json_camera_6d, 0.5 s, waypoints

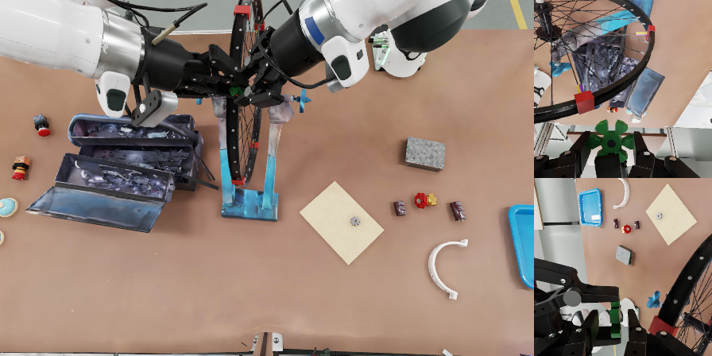R -56 -163 563, 75 5 66, -66 24 72, 35. L -44 -160 569, -65 26 71, 2 95 -32, 48. Camera 1062, -1 -33 -94
{"right": {"position": [-0.056, -0.163, 0.563], "rotation": [0.121, 0.970, -0.209, -0.656, 0.236, 0.717], "gripper": 0.035}, "left": {"position": [-0.044, -0.160, 0.569], "rotation": [0.756, 0.192, 0.625, 0.024, 0.947, -0.320], "gripper": 0.048}}

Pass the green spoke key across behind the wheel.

{"right": {"position": [-0.056, -0.158, 0.566], "rotation": [0.114, 0.968, -0.223, -0.674, 0.240, 0.698], "gripper": 0.034}, "left": {"position": [-0.043, -0.161, 0.569], "rotation": [0.757, 0.191, 0.625, 0.024, 0.947, -0.319], "gripper": 0.007}}
